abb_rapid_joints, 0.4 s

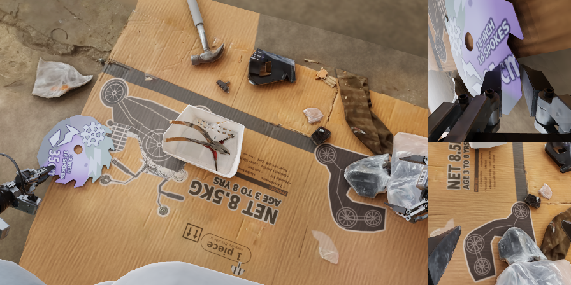R joints -54 25 4 90 13 3 -58, 426 -282 262, 24 60 -76, 97 -12 21, 100. L joints 41 -31 84 -42 12 -15 -53, 299 535 22, 70 -29 -65, -57 31 -76, 19. Camera 97 22 1197, 32 9 -94, 26 -97 0
T_ROB_R: MoveAbsJ [-53.7,25.1,4.4,90.2,12.6,3.4,-57.9], vmax, fine, tool0;
T_ROB_R: g_MoveTo 100.2;
T_ROB_L: MoveAbsJ [41.4,-31.3,84.3,-41.8,12.0,-15.0,-53.3], vmax, fine, tool0;
T_ROB_L: g_MoveTo 18.8;

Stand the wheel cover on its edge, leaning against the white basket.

T_ROB_R: g_MoveTo 101.4;
T_ROB_L: MoveAbsJ [40.7,-30.1,84.4,-43.5,12.4,-14.7,-53.1], vmax, fine, tool0;
T_ROB_L: g_MoveTo 0.0;
